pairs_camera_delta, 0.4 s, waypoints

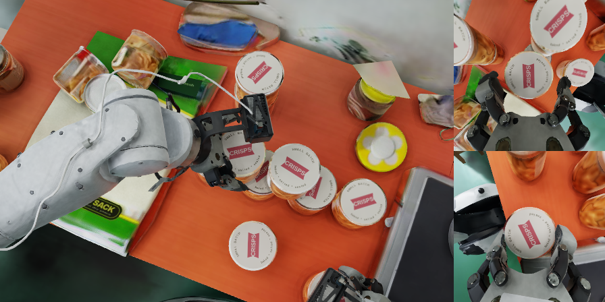R 184 255 831, -46 -8 88, 57 -79 22, 88. L 16 7 809, 55 12 82, 20 94 -27, 108. Camera 936, 0 -27 -96

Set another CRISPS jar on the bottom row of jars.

R: position x=+0 y=-11 z=-45 grip=-41 | L: position x=-11 y=-28 z=-27 rotation rx=+0.0 ry=-0.1 rz=-2.3 grip=+1
